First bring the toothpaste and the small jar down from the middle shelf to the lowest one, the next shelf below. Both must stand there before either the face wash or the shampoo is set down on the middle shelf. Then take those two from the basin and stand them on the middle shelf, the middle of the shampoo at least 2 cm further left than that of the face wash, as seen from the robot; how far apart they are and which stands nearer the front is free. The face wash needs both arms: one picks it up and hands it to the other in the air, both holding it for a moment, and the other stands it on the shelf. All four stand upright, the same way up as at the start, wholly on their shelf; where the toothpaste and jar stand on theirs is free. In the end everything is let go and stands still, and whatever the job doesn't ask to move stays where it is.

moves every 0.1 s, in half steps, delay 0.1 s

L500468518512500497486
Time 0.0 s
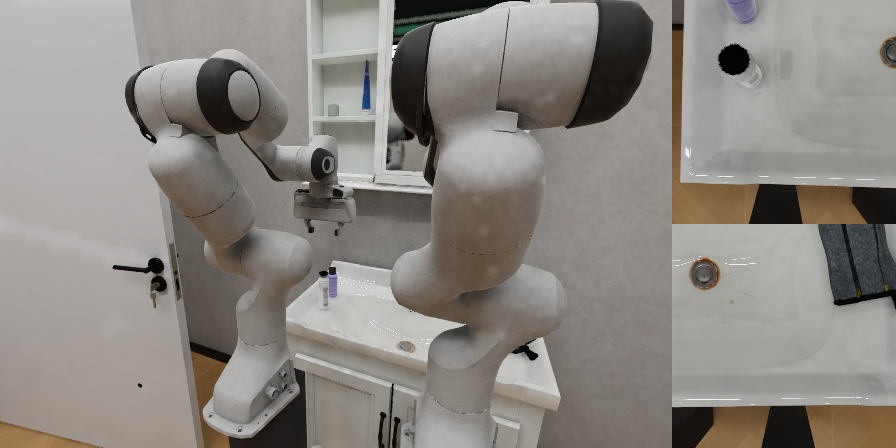C514 R590567435498600499590502457078e544481331 L493568479501600497593498462078e446482374

L498436536521500492486
L496400557535498488500
L489376570543498485505
L484364574547498485500
L482362574549498485500
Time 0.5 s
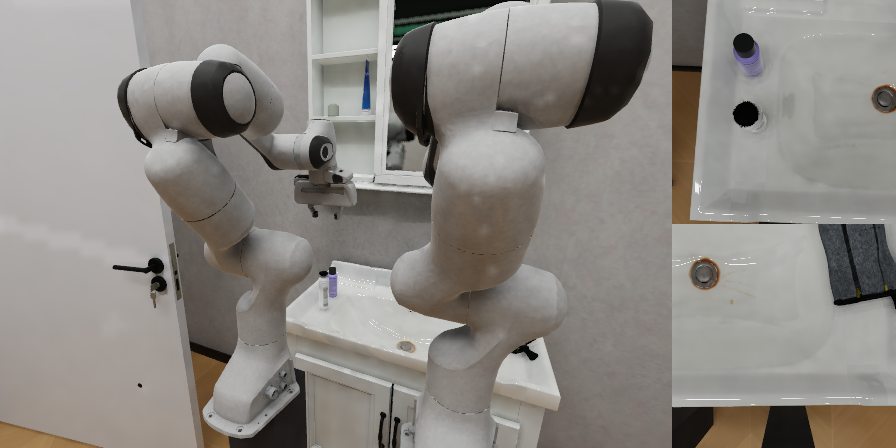C514 R590567435498600499590502457078e544481331 L494554487507599512593498463063e445484372

L482364574549500485500
L484366574547500485500
L484368576547500487500
L484368578547500487500
L484368578547500487500
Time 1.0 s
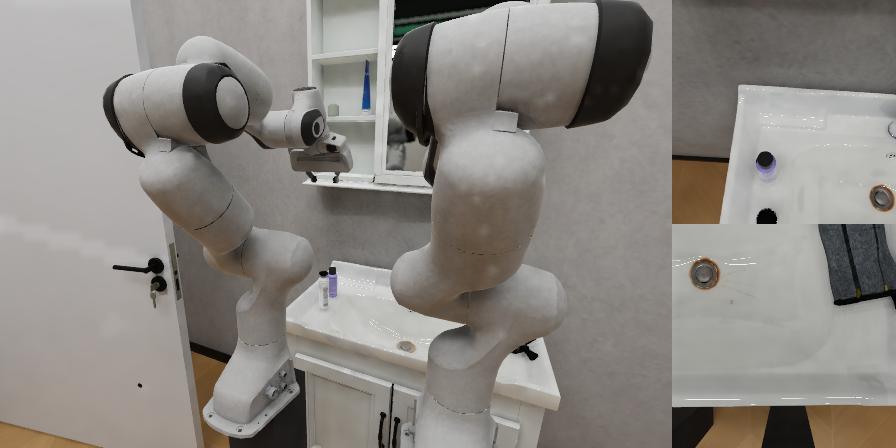C514 R590567435498600499590502457078e544481331 L493528501518589542593498464063e443486368

L484368580547498487500
L487370582545498489500
L487370584545498489500
L489372588545498489500
L491372589545498489500
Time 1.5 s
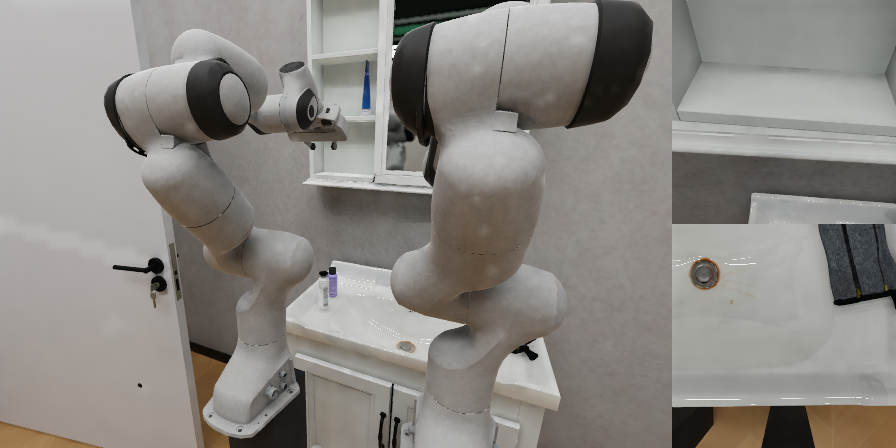C514 R590567435498600499590502457078e544481331 L492501514526570567594498465063e443485370

L498372593543498487500
L502372594541500488500
L512374599539500488500
L519374603539502488500
L524390596533502488500
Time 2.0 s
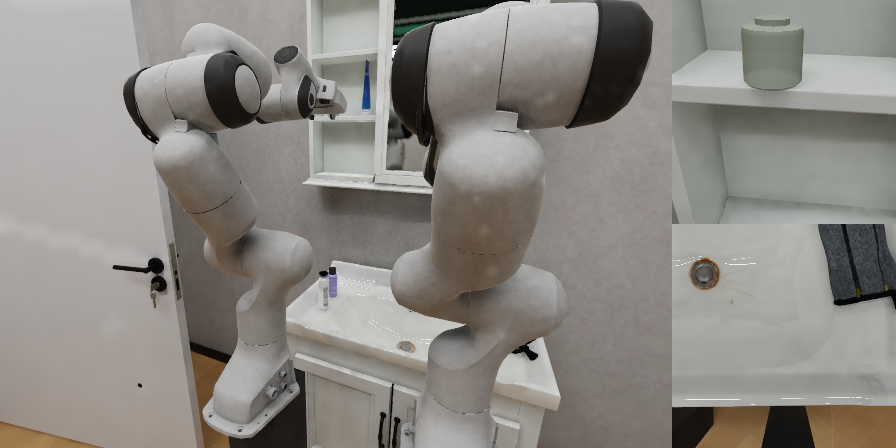C514 R590567435498600499590502457078e544481331 L491476529529546584594500467063e446481379

L524406590529502491500
L517440565517500494500
L510466541510500497500
L507486523
L503492512
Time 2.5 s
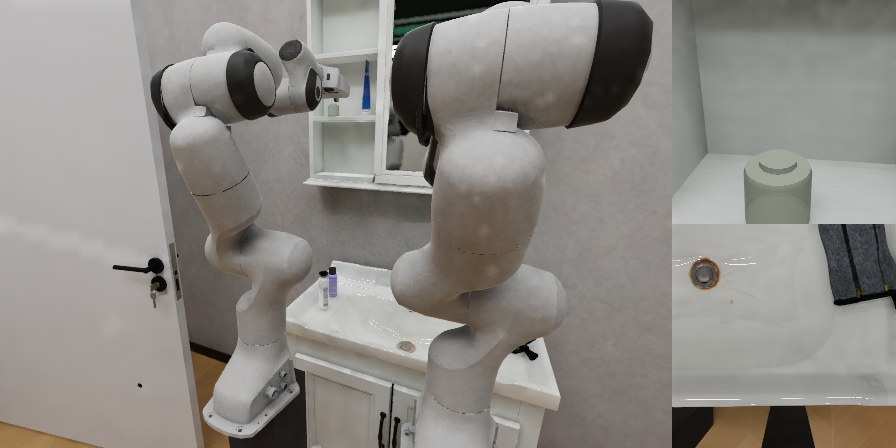C514 R590567435498600499590502457078e544481331 L494463541531533589595500468063e449477390

L501496506
L501498506
L501498506
L501500506
L501500506
L501500506
L501500506
L501500506
L500500504
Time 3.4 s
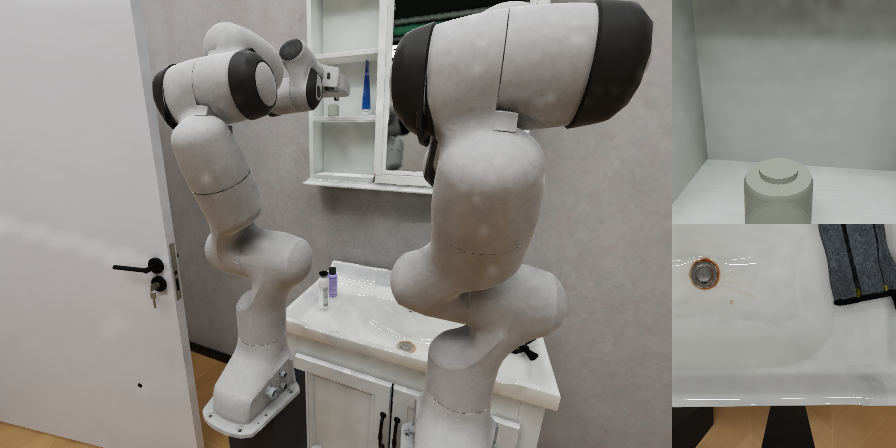C514 R590567435498600499590502457078e544481331 L494462541531532590595500468063e449477391

hold
hold
hold
hold
L506508519
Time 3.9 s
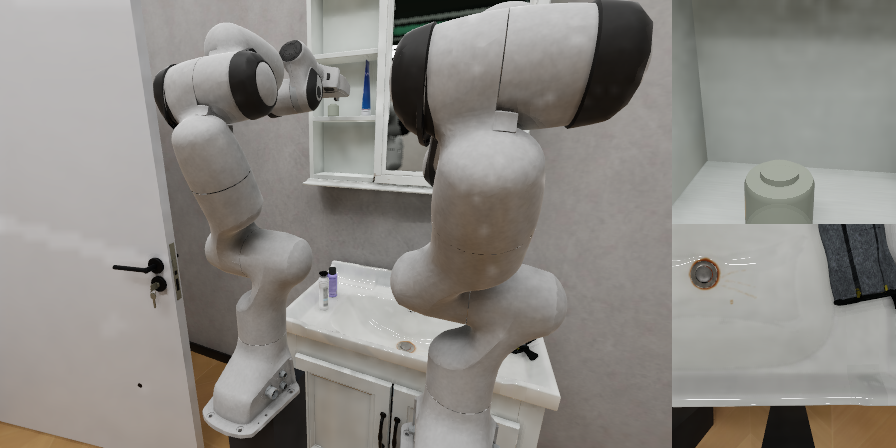C514 R590567435498600499590502457078e544481331 L494462542531532590595500467063e450477392

L510518539
L516526557
L519528564
L519524562
L516516555
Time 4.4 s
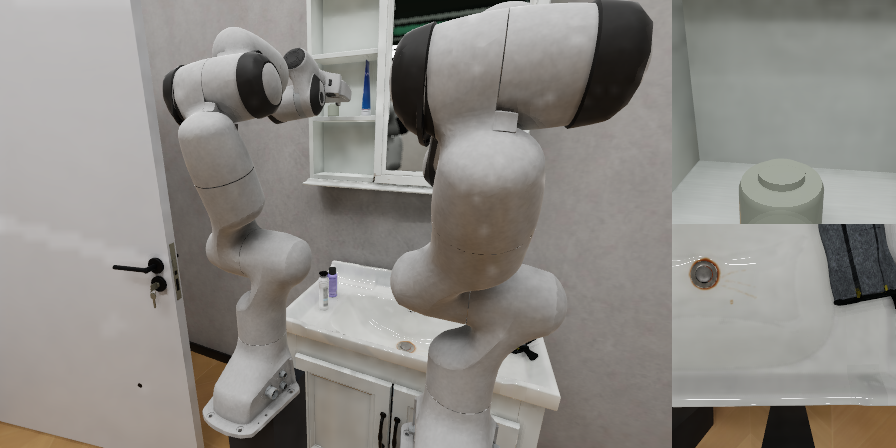C514 R590567435498600499590502457078e544481331 L495466548531532589594499467063e451476397

L510508541
L507504531
L507502525
L506502521
L506502521502498500500
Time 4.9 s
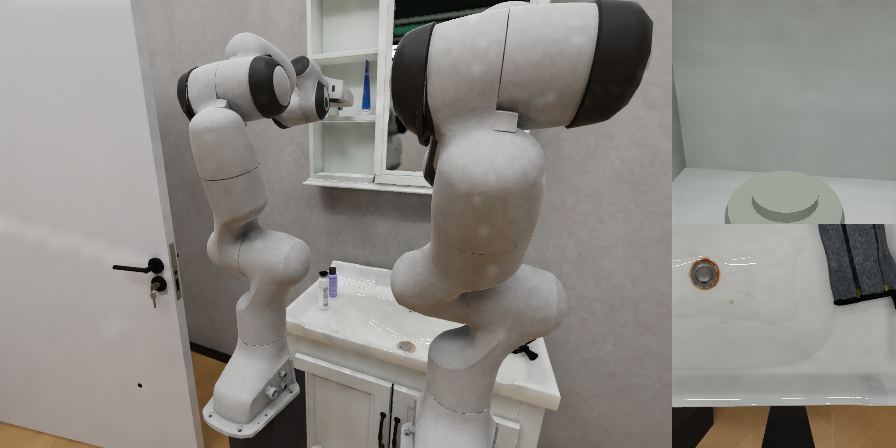C514 R590567435498600499590502457078e544481331 L498469556531532589594500467063e454476405

L506504521
L506504521
L506504517
L503500512
L501498506
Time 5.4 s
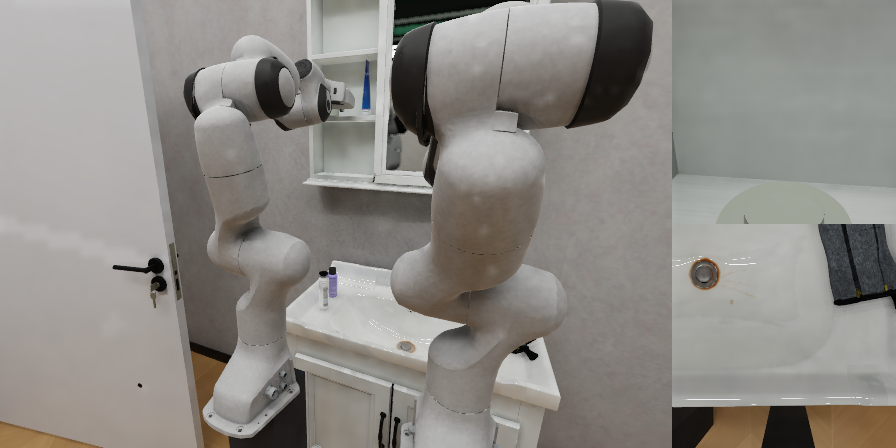C514 R590567435498600499590502457078e544481331 L499470558531531590595500468063e455476407

L500498504
hold
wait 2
L500500502498500500495
L500500500498500500495
L500500500498500500493
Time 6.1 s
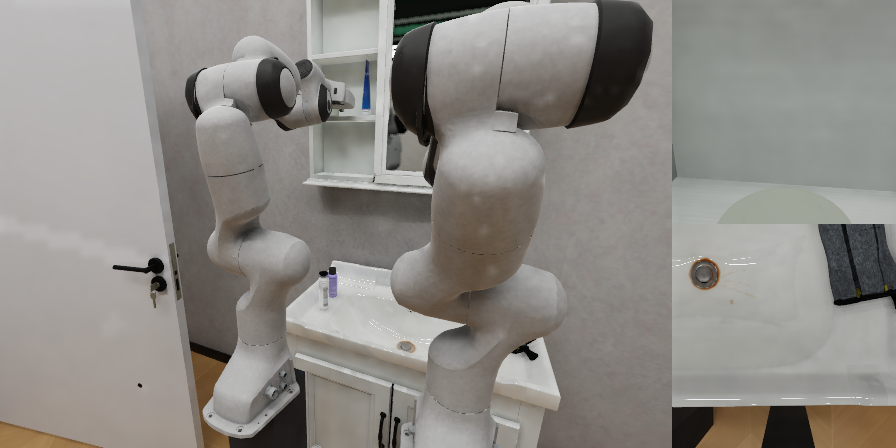C514 R590567435498600499590502457078e544481331 L499470559531531590595500468058e456476408

L500500500498500500493
L500500500498500500495
L500500500498500500493
L500500500498500500493
L500500500498500500493
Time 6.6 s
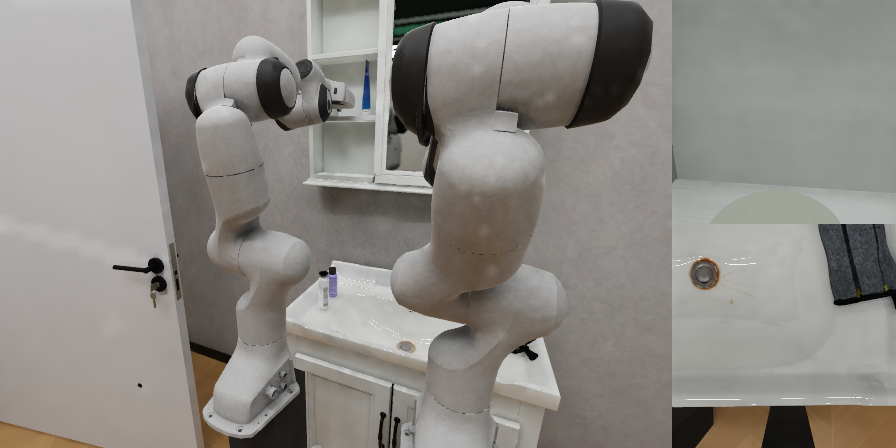C514 R590567435498600499590502457078e544481331 L499470559531531590595500468043e456476408

L500500500498500500493
L500500500498500500495
L500502498498500500506
L500494498
L500486498
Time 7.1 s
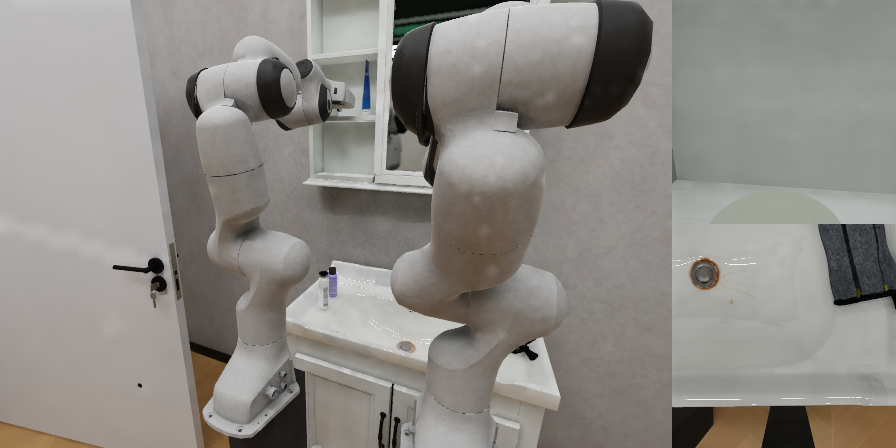C514 R590567435498600499590502457078e544481331 L499469559531531590595500468042e456476408

L500486498
L500490498
hold
hold
hold
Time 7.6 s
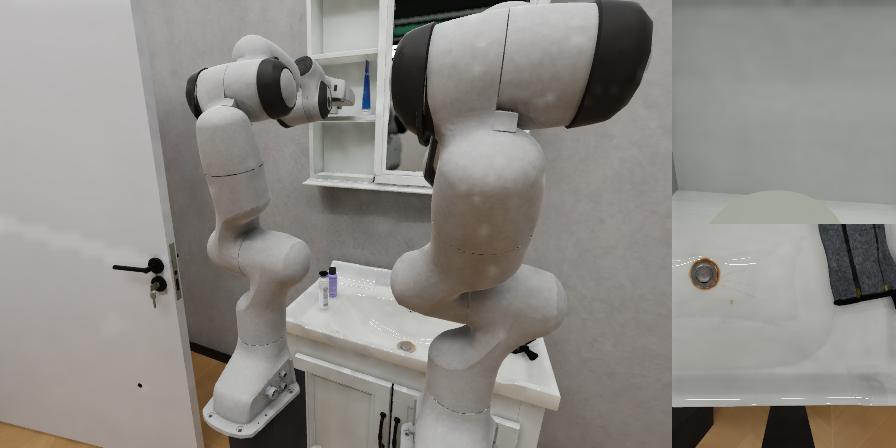C514 R590567435498600499590502457078e544481331 L499467559531531590595500467042e456476408

hold
hold
L487500473
L478500446
L468518425500498500500
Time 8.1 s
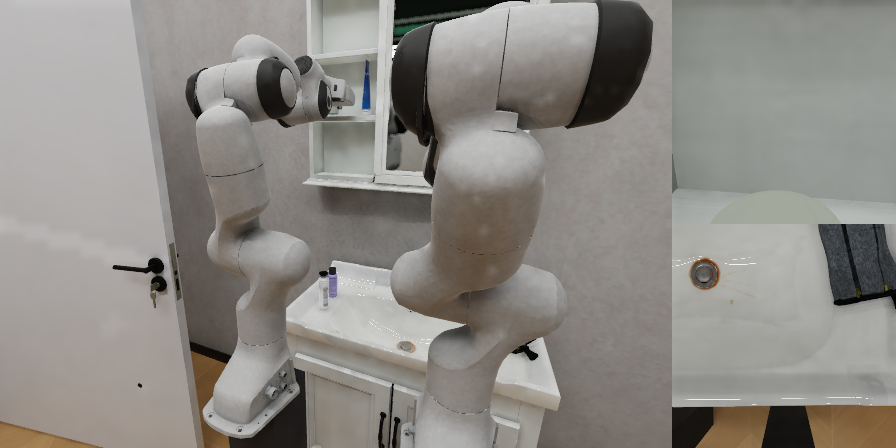C514 R590567435498600499590502457078e544481331 L499467559531531590595500468042e455476407

L462540407500496498500
L462552407
L470574429500494500500
L479590450504492500500
L487604469504492500500
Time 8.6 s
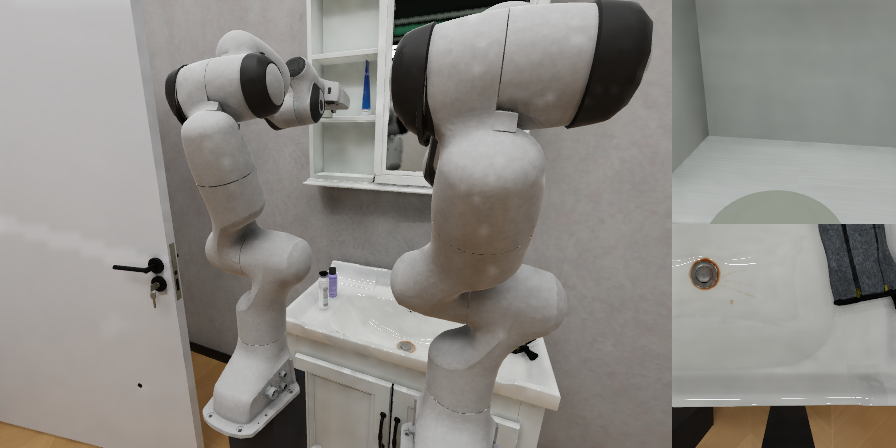C514 R590567435498600499590502457078e544481331 L493473548529533590595500470042e452476398

L492582481506494497500
L492580485506494497500
L491580487506492499500
L489590489506490499500
L491572491506492499500
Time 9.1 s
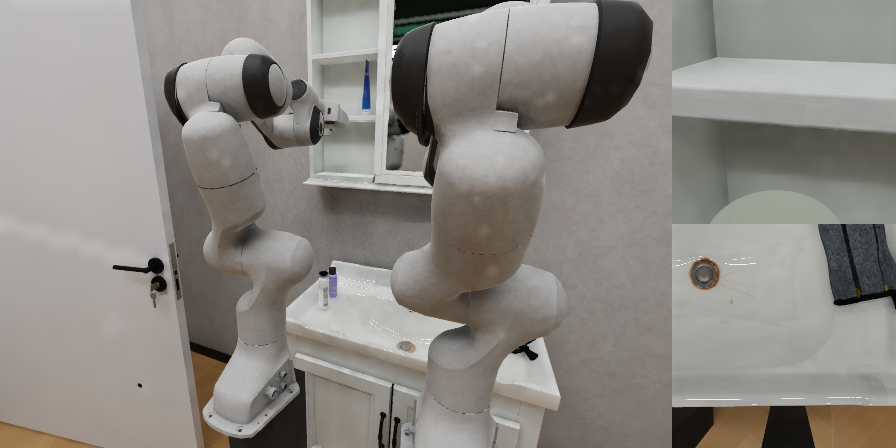C514 R590567435498600499590502457078e544481331 L492489547525534591596500473042e453476396

L491576493506492499500
L491578493506492499500
L489590493506492499500
L491570493506494497500
L492574497506494497500
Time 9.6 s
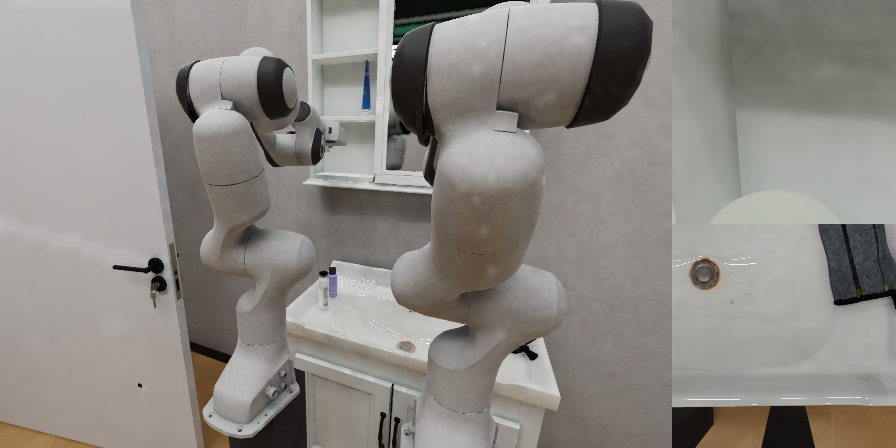C514 R590567435498600499590502457078e544481331 L490504547521534592597500478042e458476398

L492576499506492497500
L490586501506492497500
L499578526506492497500
L507562552506494497500
L510540559508494499500
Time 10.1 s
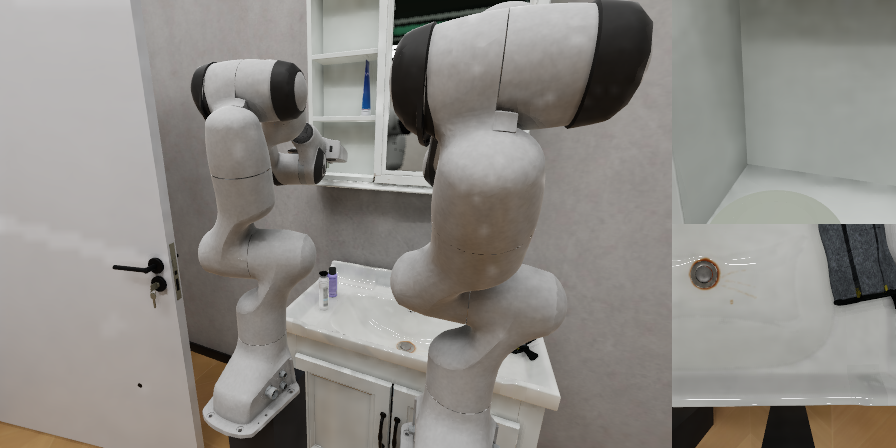C514 R590567435498600499590502457078e544481331 L490519549518535592598499481042e461475405

L513520569508496501500
L513506569508498501500
L513498565508498503500
L508496557508498503500
L507496548508498503500
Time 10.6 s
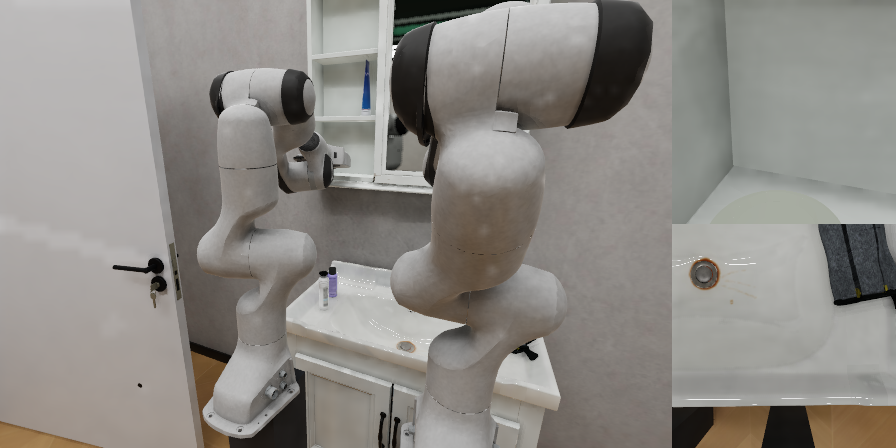C514 R590567435498600499590502457078e544481331 L493523559517534592598498482042e464477418

L504496534508498503500
L501500526508498503500
L498504520506498503500
L498506518506498503500
L498508518506498503500
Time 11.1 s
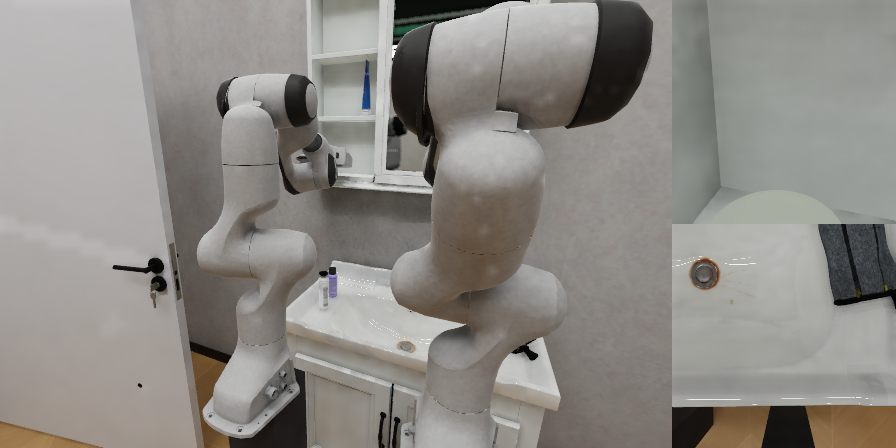C514 R590567435498600499590502457078e544481331 L495524565517534592598498482042e465478424

L500508518508498503500
L500506516508498503500
L499504512508498503500
L497502508506498503500
L496502504506498503500
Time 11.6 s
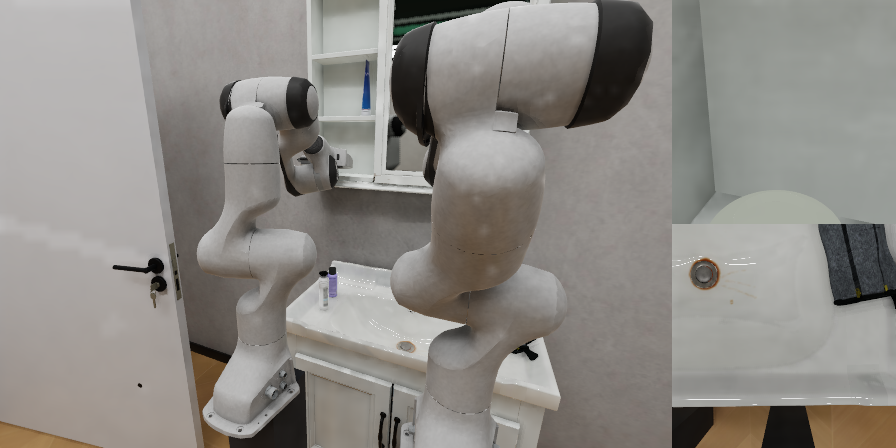C514 R590567435498600499590502457078e544481331 L496525567517534593598498482042e465479427

L496502502506498503500
L496502500506498503500
L496502500506498503500
L496502500506498503500
L496502500506498503500
L496502500506498503500
L496502500
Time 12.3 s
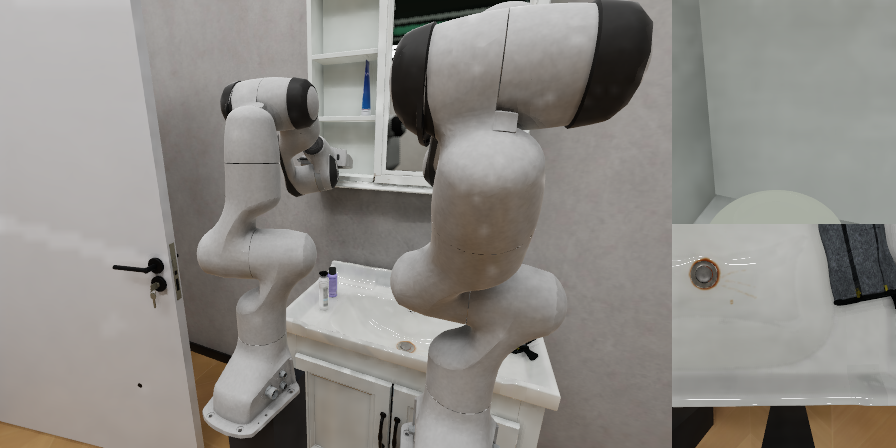C514 R590567435498600499590502457078e544481331 L495525568517533593598499483042e465479427

L496502498
L498502498
L498502498
L498502498
L498502498
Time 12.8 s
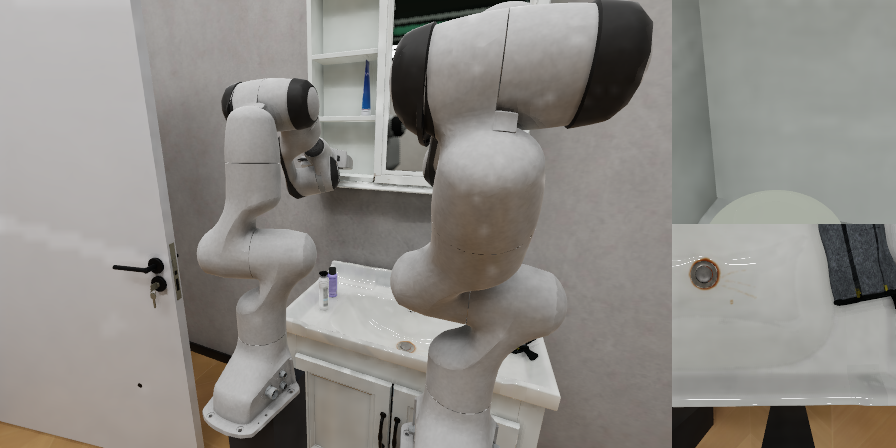C514 R590567435498600499590502457078e544481331 L495525568516531594599500483042e466479428

L498502498
L498502498500500500516
L498502498500500500516
L498502498500500500511
hold
hold
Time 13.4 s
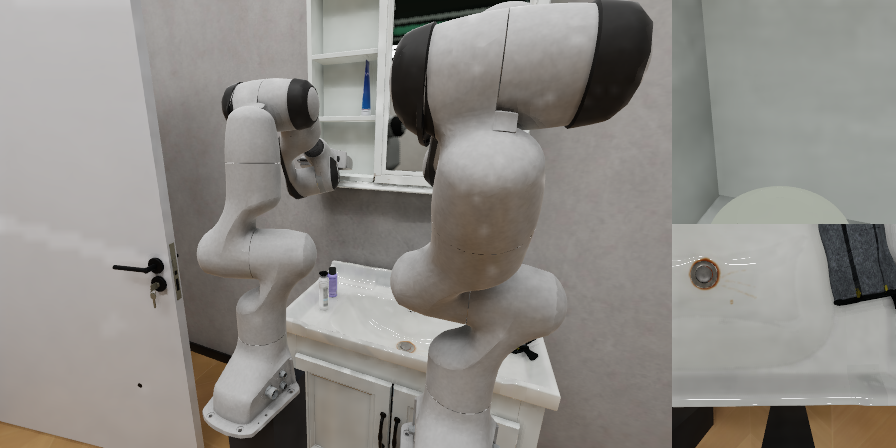C514 R590567435498600499590502457078e544481331 L495525568516531594599500483058e466479428

hold
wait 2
L495496468
L490494439
L490494439
L487490419
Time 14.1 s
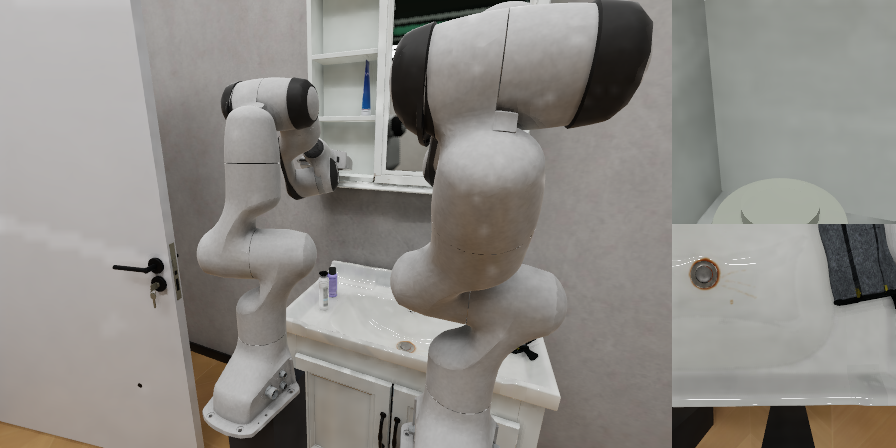C514 R590567435498600499590502457078e544481331 L495525566516530594599501483057e465479426

L484486405
L482486391
L483490411
L488466407496508498500
L492442402494514499500
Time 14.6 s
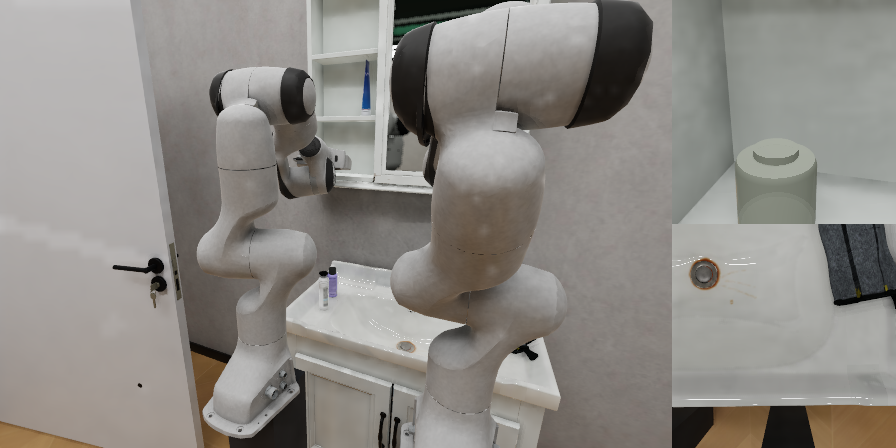C514 R590567435498600499590502457078e544481331 L493523552516530594598502482057e464476413

L498418406492520497500
L502402409487522495500
L509392417485526496500
L514390424485528496500
L519382430485534496500
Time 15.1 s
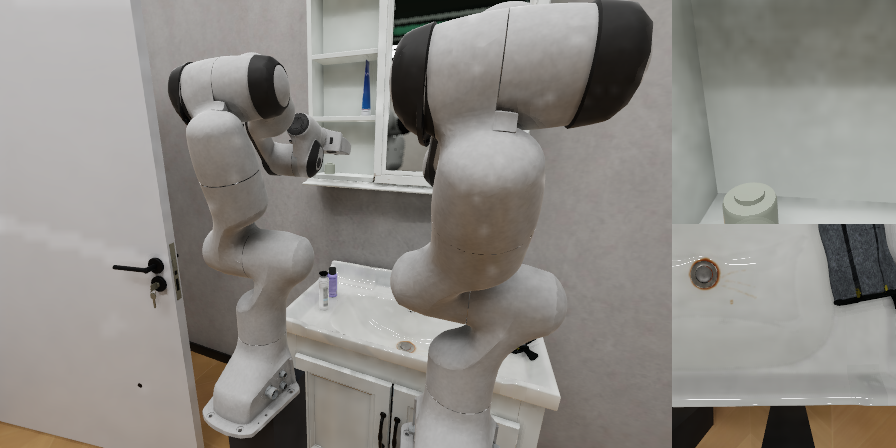C514 R590567435498600499590502457078e544481331 L495506540529531591595504469057e452477396

L522376437486538497500
L523374447488544499500
L521376455490548499500
L517394472494552499500
L517408488496554496500
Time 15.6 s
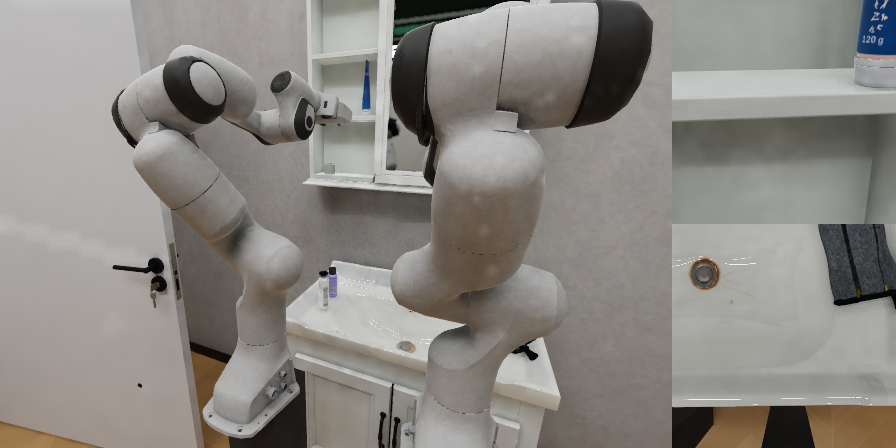C514 R590567435498600499590502457078e544481331 L499481529549533580585502447057e428483391

L517428504497556494500
L520442516497558492500
L518452522499558492500
L519458524499558492500
L515464525499552492500
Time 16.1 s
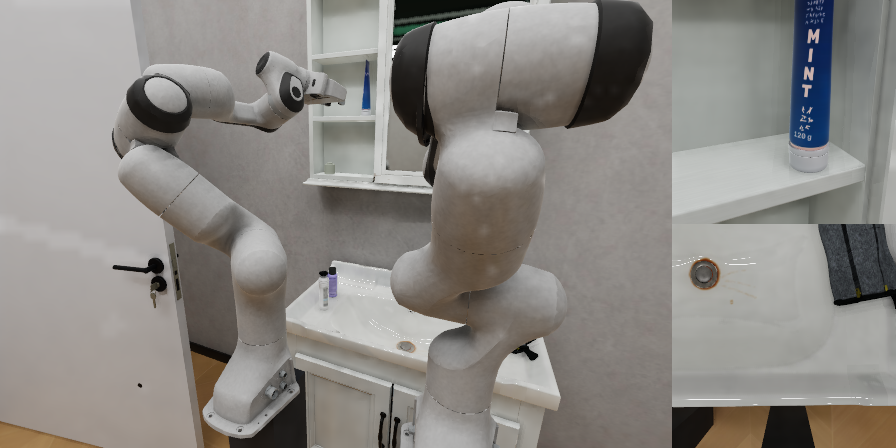C514 R590567435498600499590502457078e544481331 L502466530572529562565502424057e411491405

L512470523499548492500
L508484515497534494500
L507498509496524496500
L505508506494516499500
L504514504494512501500
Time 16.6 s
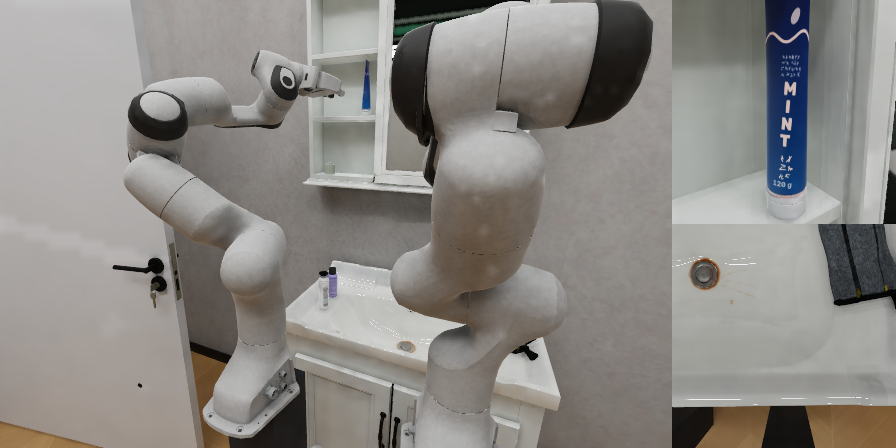C514 R590567435498600499590502457078e544481331 L503460533584525548549502413057e406497418

L504516504494510501500
L504516504494510501500
L504516504492510501500
L504516504492510501500
L504516504492510499500
L505516506494510499500
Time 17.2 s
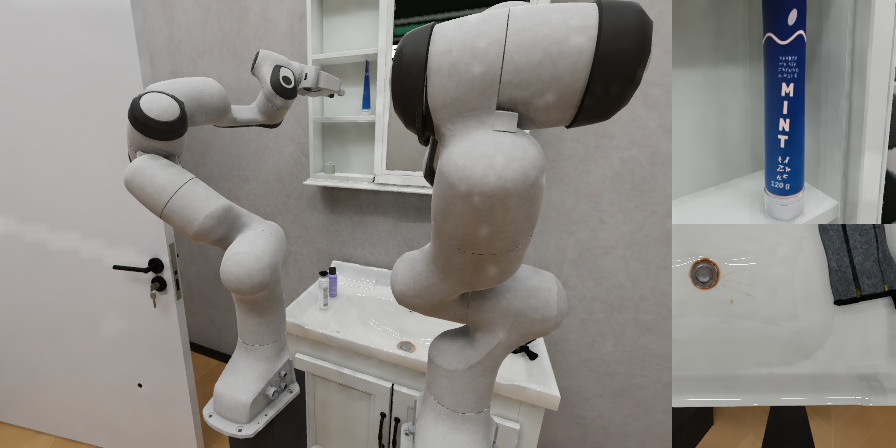C514 R590567435498600499590502457078e544481331 L503460533584525548549503413057e406497419

L505516506494510499500
L505516506494510499500
L505516506494510499500
L528516517499510490500
L549514529504510479500
L571510541511510471500
L585508547514508464500
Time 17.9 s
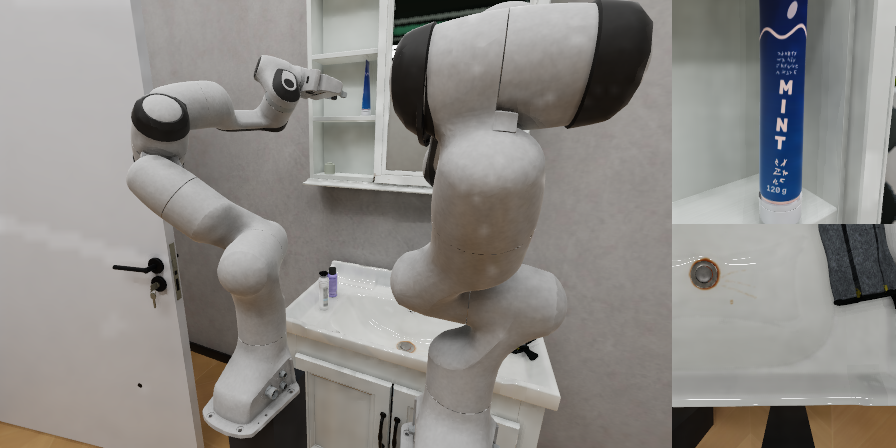C514 R590567435498600499590502457078e544481331 L507461535587521545546501411057e406498423

L581508542515506466500
L570506537511504473500
L555502530508502481500
L541498526505502487500
L528494521503500492500
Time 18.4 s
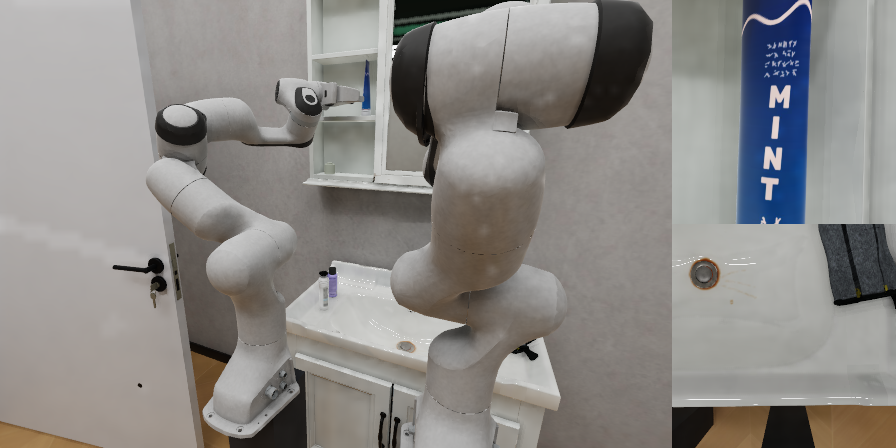C514 R590567435498600499590502457078e544481331 L522463542591504542542500409057e410503439

L522492520503498494500
L520492518503498494500
L518494518
L520496516
L520496516
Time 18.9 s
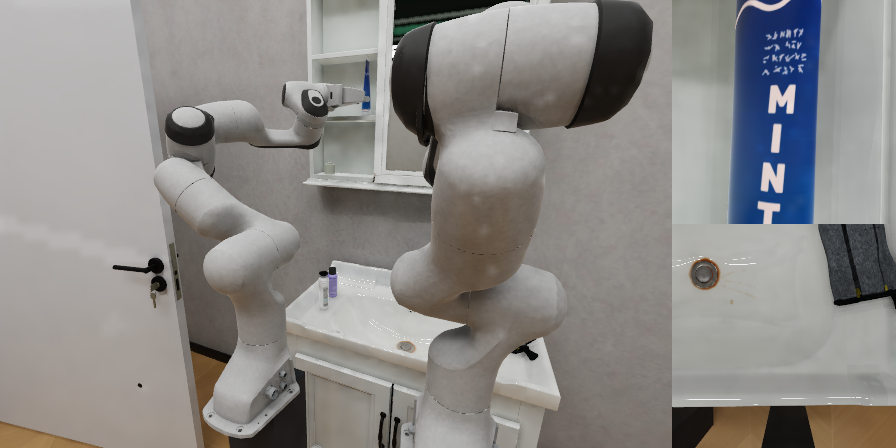C514 R590567435498600499590502457078e544481331 L526463544591502541541500409057e412503444

L520496516
L518496516
L511496513
L507496511
L503496510
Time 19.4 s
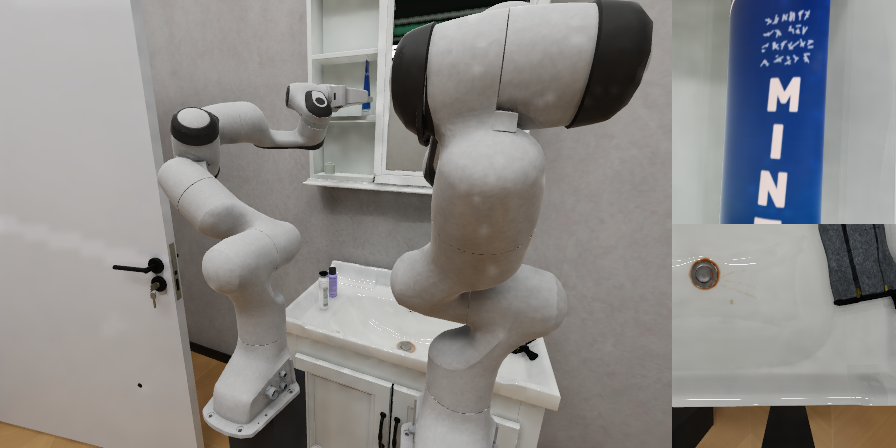C514 R590567435498600499590502457078e544481331 L529463546591501540540499409057e414504447

L503496508
L503496508
L503496508
L503496508
L505496508
L505498508
L505498506
L503498506
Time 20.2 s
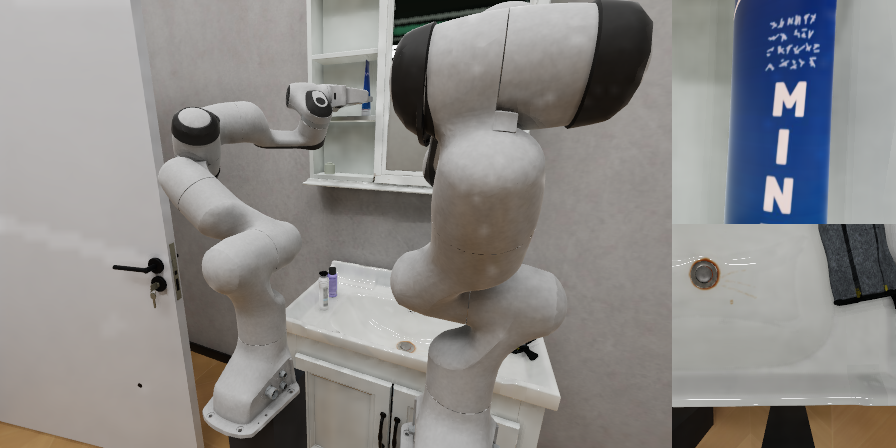C514 R590567435498600499590502457078e544481331 L529463546591500541541500409057e415503447

L503498506
L503498506
L502498504
L502498504
L502498504
L502498504
L502498504
L502500504
L502500504
hold
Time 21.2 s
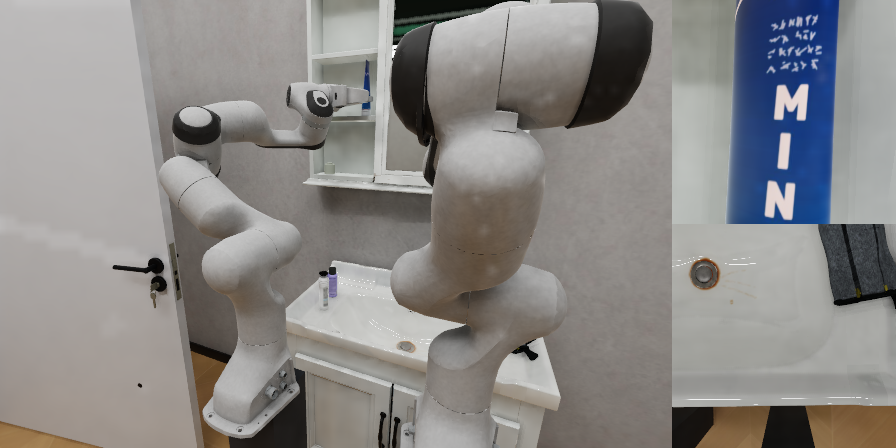C514 R590567435498600499590502457078e544481331 L530462546591500542542500409057e415503447

hold
hold
L498498500500500500495
L500500500500500500495
L500500500500500500493
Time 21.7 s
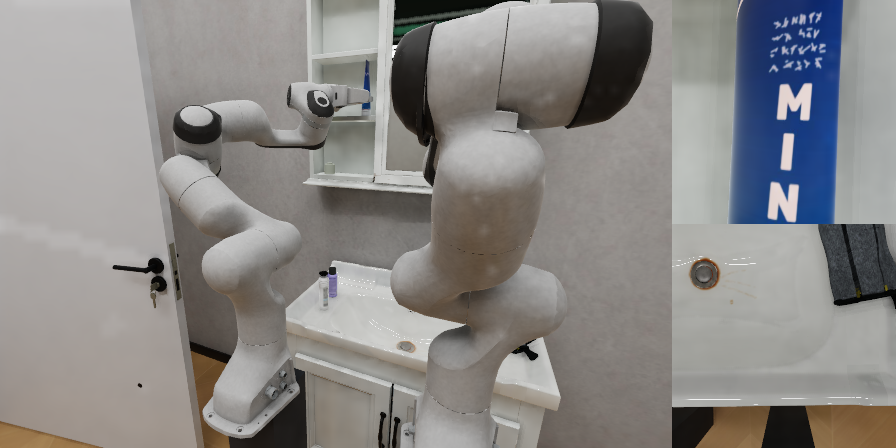C514 R590567435498600499590502457078e544481331 L530462547590500543543500410052e416502446

L500500500500500500493
L500500500500500500495
L500500500500500500493
L500500500500500500493
L500500500500500500493
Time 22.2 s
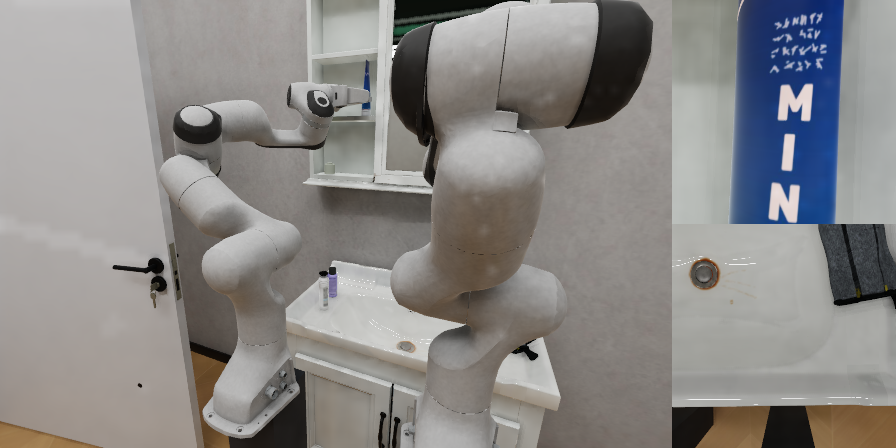C514 R590567435498600499590502457078e544481331 L530462547590500543543500410033e416502446

L500500498500500500493
L500500498500500500495
L500500498500500500495
L500494498500500500506
L500486498
L500486498
L500486498
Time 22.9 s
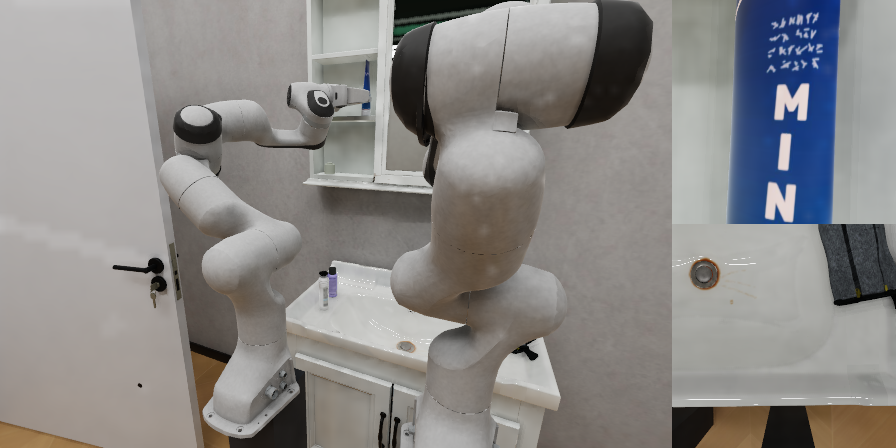C514 R590567435498600499590502457078e544481331 L530462547590500543543500410033e416502446

L500490498
L500492498
L500494498
L500494496
L500496496
L500496496
L500496496
L500496496
L500496496
L500496496
L500498496
hold
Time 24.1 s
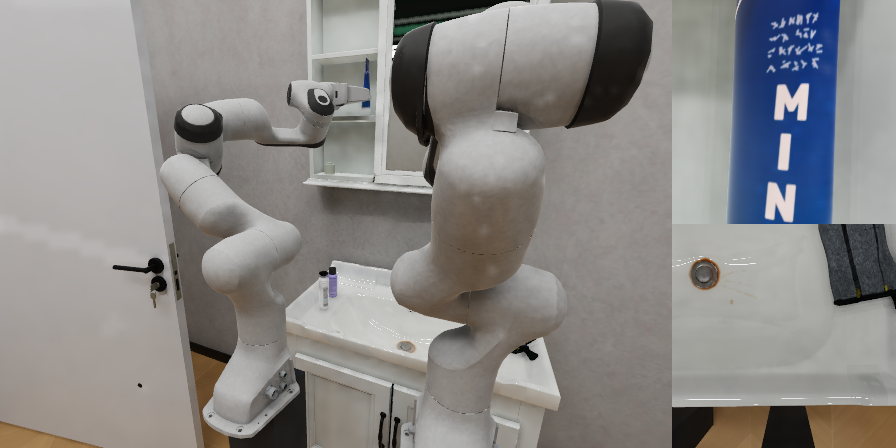C514 R590567435498600499590502457078e544481331 L530461547590500543543501410033e416502446

hold
hold
R479512514506490501489 L480500486
R461522530514478503489 L463500474498498500500
R438536545521468506500 L442502462498494500500
R423546552525462507505 L428508449496490500500
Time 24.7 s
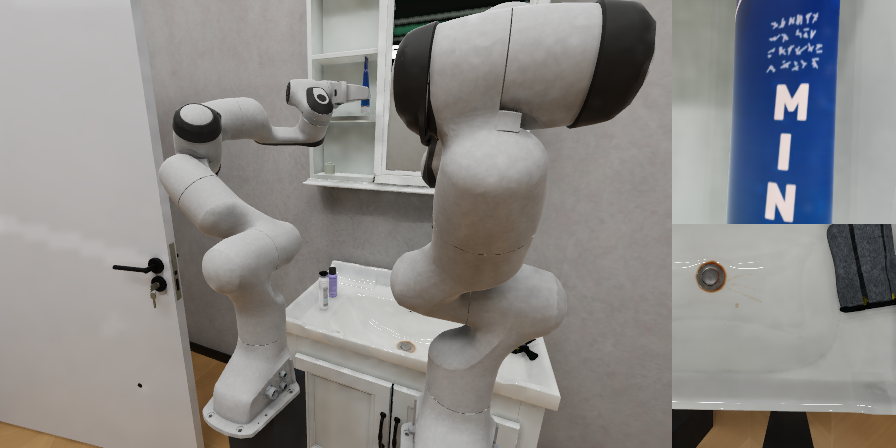C514 R588568437498600502593503462064e544481331 L528459546590499544544501410033e415501444

R438540539519470508500 L441514454496492502500
R440540539519470508500 L442520444498486500500
R440540543521468508500 L441522434498478500500
R448536538521472508500 L449522439500478498500
R447536536519472508500 L461552450500480500500
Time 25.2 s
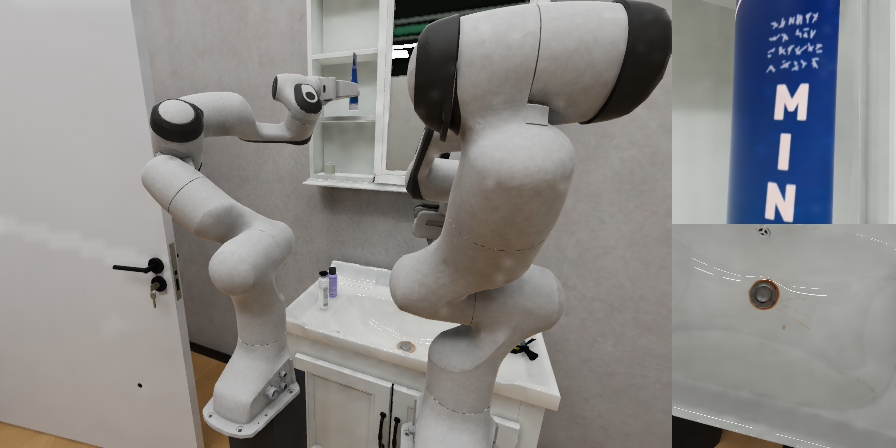C514 R575574447493599514598509484066e550479332 L516458536586500552552500414033e408500432

R447536536519472508500 L474582465500482500500
R448536538519472508500 L483598474500484500500
R446538538521472508500 L488606477500488498500
R446538538519472508500 L490608481500492498500
R446538538519470508500 L488608485502494496500
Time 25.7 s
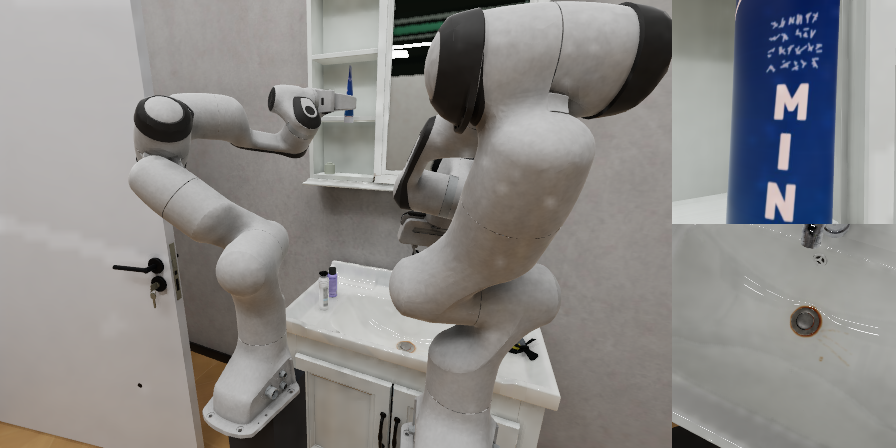C514 R567579453487597522599513501066e555477337 L514471533581502558558500419033e405499424

R463530528515478506500 L487580487504496496500
R463530528515478504500 L488578485506498497500
R461532530517478504500 L490580483508498497500
R453534535519474506500 L492592485510498497500
R463530526515480504500 L494572485510500497500
